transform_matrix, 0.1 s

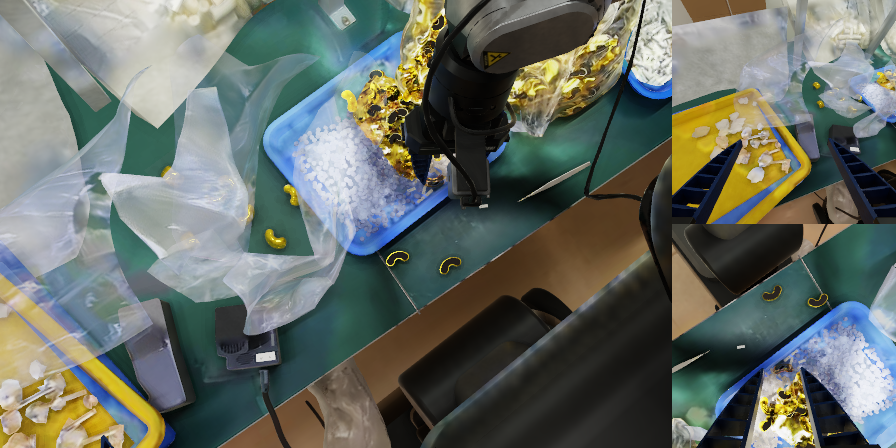R 257 -113 65, -24 21 -95, 59 81 3, 43. L 240 415 241, 76 -31 -57, -37 -93 2, 102. Camera 154 144 895, 16 -13 -98, -62 -79 0
right matrix: -0.771 0.590 -0.238 0.257 0.553 0.807 0.208 -0.113 0.314 0.029 -0.949 0.065; gripper: 0.043
left matrix: 0.538 -0.367 0.759 0.240 -0.196 -0.930 -0.311 0.415 0.820 0.019 -0.572 0.241; gripper: 0.102

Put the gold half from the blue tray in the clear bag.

right matrix: -0.848 0.501 -0.172 0.260 0.487 0.865 0.118 -0.112 0.208 0.016 -0.978 0.058; gripper: 0.042
